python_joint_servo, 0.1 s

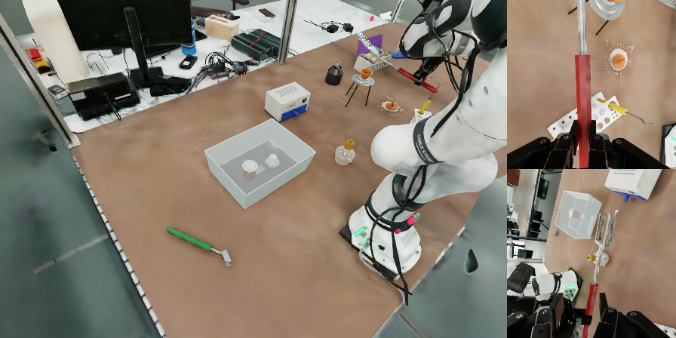R joints -9 -5 51 -121 66 128 -18, 356 1 395, -14 77 -62, 32 -56 -77, 46. L joints -59 -20 -3 -147 -17 149 -52, 231 75 293, 8 -40 -91, 5 -91 41, 16. Camera -57 1133 788, 48 -45 -76, -62 -78 7
right.servo_j([-0.159, -0.080, 0.893, -2.110, 1.145, 2.237, -0.320])
right.gripper.move(0.046)
left.servo_j([-1.037, -0.341, -0.048, -2.573, -0.293, 2.605, -0.912])
left.gripper.move(0.016)

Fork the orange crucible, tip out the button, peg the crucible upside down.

right.servo_j([-0.152, -0.104, 0.885, -2.121, 1.237, 2.210, -0.311])
left.servo_j([-1.023, -0.354, -0.049, -2.534, -0.350, 2.653, -1.010])
left.gripper.move(0.000)
